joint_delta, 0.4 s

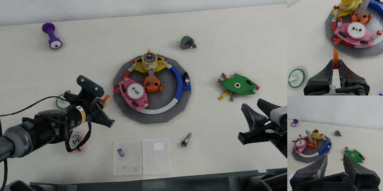R joints 12 17 -17 3 31 -3, 183 -256 223, 87 24 -42, 26 -97 -2, 37. L joints -27 84 -26 71 3 -65, 272 151 95, 57 -25 -78, -57 -81 -15, 14. Camera 2 0 695, 43 2 -90, -4 -100 -4

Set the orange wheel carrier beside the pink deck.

R500500500500500500499 L480460565527438452486
